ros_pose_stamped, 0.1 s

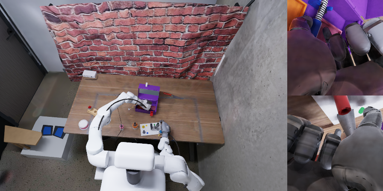R 449 -149 20, 38 41 -83, -74 68 -1, 59, tips -67 -130 235, -63 -199 236, -28 -144 134, -8 -148 132, 10 -153 129. L 633 -34 41, 68 -7 -73, -11 -99 0, 25, tips -67 148 218, -66 181 218, -32 146 134, -10 144 129, 6 152 117. Camera -191 -40 1440, 56 3 -83, 8 -100 2
right_pose: {position: {x: 0.4488, y: -0.1488, z: 0.0198}, orientation: {x: -0.386, y: 0.875, z: 0.113, w: 0.269}}
right_gripper: {position: 0.0588}
right_thumb: {thumb_x: -0.0666, thumb_y: -0.1303, thumb_z: 0.2353}
right_index: {index_x: -0.0633, index_y: -0.1994, index_z: 0.2360}
right_middle: {middle_x: -0.0284, middle_y: -0.1444, middle_z: 0.1338}
right_ring: {ring_x: -0.0081, ring_y: -0.1483, ring_z: 0.1322}
right_little: {little_x: 0.0103, little_y: -0.1532, little_z: 0.1294}
left_pose: {position: {x: 0.6326, y: -0.0338, z: 0.0410}, orientation: {x: 0.928, y: -0.050, z: 0.370, w: 0.018}}
left_gripper: {position: 0.0255}
left_thumb: {thumb_x: -0.0665, thumb_y: 0.1479, thumb_z: 0.2180}
left_index: {index_x: -0.0656, index_y: 0.1814, index_z: 0.2181}
left_middle: {middle_x: -0.0324, middle_y: 0.1457, middle_z: 0.1345}
left_ring: {ring_x: -0.0102, ring_y: 0.1439, ring_z: 0.1292}
left_little: {little_x: 0.0059, little_y: 0.1516, little_z: 0.1171}

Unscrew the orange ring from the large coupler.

right_pose: {position: {x: 0.4475, y: -0.1507, z: 0.0187}, orientation: {x: -0.386, y: 0.876, z: 0.112, w: 0.267}}
right_gripper: {position: 0.0646}
right_thumb: {thumb_x: -0.0670, thumb_y: -0.1292, thumb_z: 0.2353}
right_index: {index_x: -0.0639, index_y: -0.2008, index_z: 0.2360}
left_pose: {position: {x: 0.6329, y: -0.0315, z: 0.0399}, orientation: {x: 0.928, y: -0.048, z: 0.368, w: 0.016}}
left_gripper: {position: 0.0283}
left_thumb: {thumb_x: -0.0662, thumb_y: 0.1485, thumb_z: 0.2178}
left_index: {index_x: -0.0654, index_y: 0.1809, index_z: 0.2180}
